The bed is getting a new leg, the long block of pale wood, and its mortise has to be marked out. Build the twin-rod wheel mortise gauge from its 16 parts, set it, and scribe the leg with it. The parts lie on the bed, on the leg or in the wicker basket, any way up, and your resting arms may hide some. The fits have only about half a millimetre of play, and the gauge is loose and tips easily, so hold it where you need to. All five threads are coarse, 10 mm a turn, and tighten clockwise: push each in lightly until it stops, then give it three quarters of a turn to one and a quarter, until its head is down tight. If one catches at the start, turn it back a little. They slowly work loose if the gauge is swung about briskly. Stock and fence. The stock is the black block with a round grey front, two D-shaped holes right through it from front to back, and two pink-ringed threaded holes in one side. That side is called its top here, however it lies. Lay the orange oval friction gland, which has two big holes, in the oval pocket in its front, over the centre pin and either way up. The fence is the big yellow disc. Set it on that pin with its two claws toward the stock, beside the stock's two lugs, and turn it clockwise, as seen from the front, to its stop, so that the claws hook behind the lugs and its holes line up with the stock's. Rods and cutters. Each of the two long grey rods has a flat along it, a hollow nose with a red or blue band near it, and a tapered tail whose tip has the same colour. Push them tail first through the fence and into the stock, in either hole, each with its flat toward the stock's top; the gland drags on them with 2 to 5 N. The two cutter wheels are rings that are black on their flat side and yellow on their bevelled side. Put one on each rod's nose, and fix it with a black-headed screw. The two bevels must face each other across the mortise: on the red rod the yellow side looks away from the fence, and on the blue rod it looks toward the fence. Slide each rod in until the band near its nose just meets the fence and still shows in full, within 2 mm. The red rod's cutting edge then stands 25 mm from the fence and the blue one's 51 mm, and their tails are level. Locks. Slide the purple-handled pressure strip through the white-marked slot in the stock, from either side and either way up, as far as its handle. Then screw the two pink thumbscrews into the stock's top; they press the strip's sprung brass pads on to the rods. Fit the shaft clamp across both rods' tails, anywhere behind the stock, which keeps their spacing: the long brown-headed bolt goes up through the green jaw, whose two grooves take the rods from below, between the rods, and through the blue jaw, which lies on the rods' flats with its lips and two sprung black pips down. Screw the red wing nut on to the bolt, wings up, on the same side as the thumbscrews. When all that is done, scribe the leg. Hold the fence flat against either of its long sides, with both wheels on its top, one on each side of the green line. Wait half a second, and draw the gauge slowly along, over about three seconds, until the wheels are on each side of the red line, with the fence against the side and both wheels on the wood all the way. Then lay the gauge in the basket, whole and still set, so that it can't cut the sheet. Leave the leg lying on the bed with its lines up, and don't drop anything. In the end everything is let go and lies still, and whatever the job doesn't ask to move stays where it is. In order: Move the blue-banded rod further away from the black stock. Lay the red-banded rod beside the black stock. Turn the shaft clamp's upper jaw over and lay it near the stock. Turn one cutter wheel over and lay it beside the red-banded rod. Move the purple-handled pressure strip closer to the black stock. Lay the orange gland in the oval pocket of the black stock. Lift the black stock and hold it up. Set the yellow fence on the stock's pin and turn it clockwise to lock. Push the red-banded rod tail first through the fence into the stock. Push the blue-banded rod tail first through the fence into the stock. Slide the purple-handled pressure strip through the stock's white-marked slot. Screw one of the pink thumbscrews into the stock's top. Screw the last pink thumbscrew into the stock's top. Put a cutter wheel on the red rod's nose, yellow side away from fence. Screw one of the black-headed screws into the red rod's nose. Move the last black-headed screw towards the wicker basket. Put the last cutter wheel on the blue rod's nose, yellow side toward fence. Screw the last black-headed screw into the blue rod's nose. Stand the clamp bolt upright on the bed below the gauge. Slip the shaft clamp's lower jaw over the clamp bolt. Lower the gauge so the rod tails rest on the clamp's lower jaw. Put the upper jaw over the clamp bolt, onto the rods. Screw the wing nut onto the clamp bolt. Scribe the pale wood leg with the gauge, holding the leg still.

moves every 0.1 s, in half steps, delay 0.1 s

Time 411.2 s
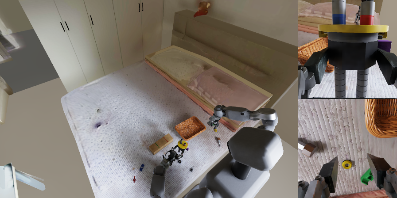C548 R666851467510599508445499583047e712727406 L574830405570498572571490431064e507786274

R541524514503498492500
R536522511503496492500
R538526515505494492500 Le511510493
R543530511505496492500 Le513512491
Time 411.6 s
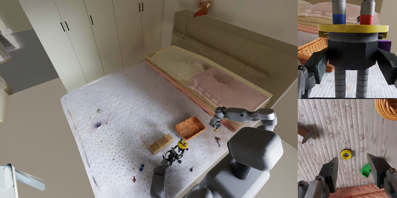C548 R674856471516598512442499581047e711728407 L574830405570499572571490431064e508787273

R535524508505496492500
R525518506503498495500
R516518505
R513518506
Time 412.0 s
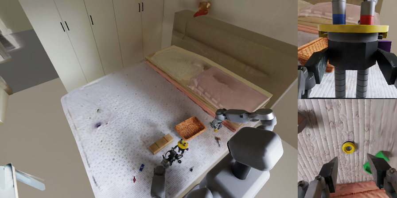C548 R680861472519597515440499580047e711729407 L574830405570498572571490431064e509788273

R511516502
R509514501
R508512503
R508512503 Le510508495
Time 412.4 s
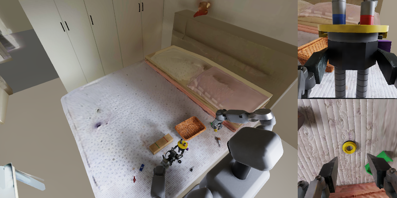C548 R681863473520597515440499580047e710730408 L574830405570498572571490431064e509788273

R508512503 Le511510493
R508512503
R506508502
R504504500
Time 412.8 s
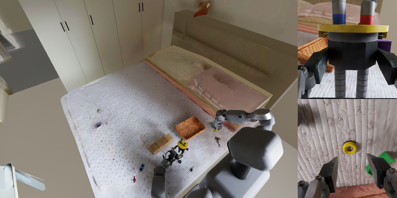C548 R682865474520597515440499580047e709731409 L574830405570498572571490431064e510789272

hold
hold
hold
hold
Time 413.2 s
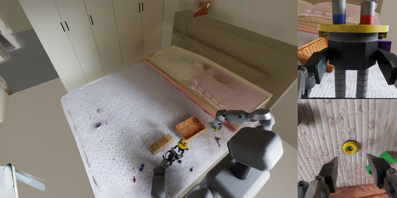C548 R682866474520597515440499580047e709731409 L574830405570498572571490431064e511789272

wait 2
R503518502
R508534505499500497500
R511526502
R508522503
